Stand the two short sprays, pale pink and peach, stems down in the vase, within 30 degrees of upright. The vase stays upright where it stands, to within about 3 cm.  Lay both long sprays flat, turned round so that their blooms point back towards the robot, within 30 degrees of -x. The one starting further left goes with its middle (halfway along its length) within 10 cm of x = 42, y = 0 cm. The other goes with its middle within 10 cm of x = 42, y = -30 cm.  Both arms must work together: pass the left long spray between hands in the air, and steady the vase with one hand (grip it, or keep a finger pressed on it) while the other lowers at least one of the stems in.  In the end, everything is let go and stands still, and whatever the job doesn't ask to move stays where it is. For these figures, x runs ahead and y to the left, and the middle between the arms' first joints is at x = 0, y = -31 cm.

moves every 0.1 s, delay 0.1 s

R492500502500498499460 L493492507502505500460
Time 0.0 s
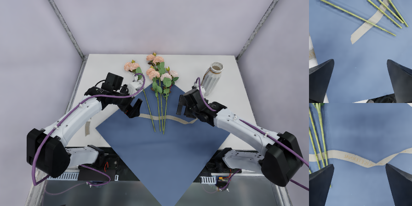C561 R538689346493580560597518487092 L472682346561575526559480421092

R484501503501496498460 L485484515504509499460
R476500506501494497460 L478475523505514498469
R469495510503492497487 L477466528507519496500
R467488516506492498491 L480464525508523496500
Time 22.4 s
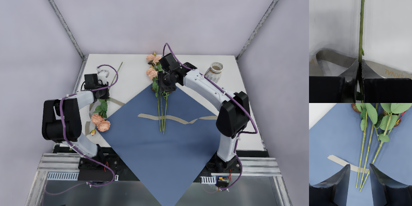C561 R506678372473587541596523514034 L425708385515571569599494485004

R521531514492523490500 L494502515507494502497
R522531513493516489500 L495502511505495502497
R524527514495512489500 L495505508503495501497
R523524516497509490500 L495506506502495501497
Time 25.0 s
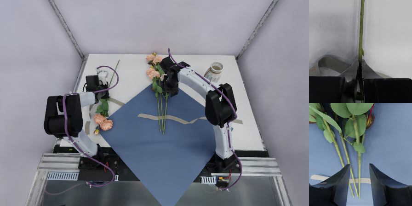C561 R515696377494596527599509489034 L422710389510567573599496490004

R503499502 L500502499
R502499502 L500502499
R502499501 L500502499
R502500501 L500502499
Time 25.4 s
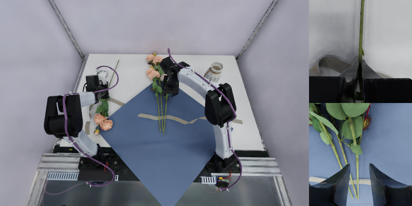C561 R516697378496596527599507489034 L422710389510567574599496491004

R502500501 L500502499
R502500501 L500502499
R502500501 L500502499
R502500501 L500502499
R502500501
hold
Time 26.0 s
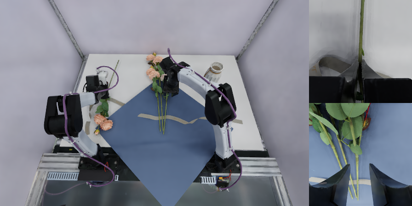C561 R516697378496596527599507488034 L422710389509567574600496491004

hold
hold
hold
hold
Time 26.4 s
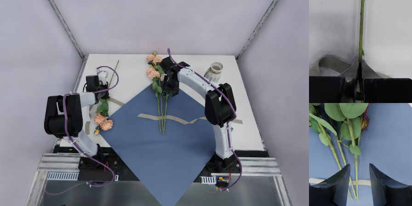C561 R517697378497596528599506488034 L422710389509567574600496491004

hold
R494508502499500499500 L500501499500500500540
R488515504498501498500 L500501499500500500540
R489526504496501496500 L500486500500500500535
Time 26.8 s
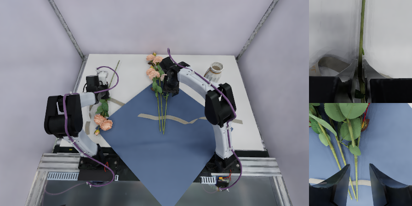C561 R516697379498596528599506488034 L422711389509567573600496491024

R493534501493501495500 L500469502501500500505
R496530496493501495500 L500455502
R496521495495501497500 L500440502
R496512495497501498500 L500433505504500501500
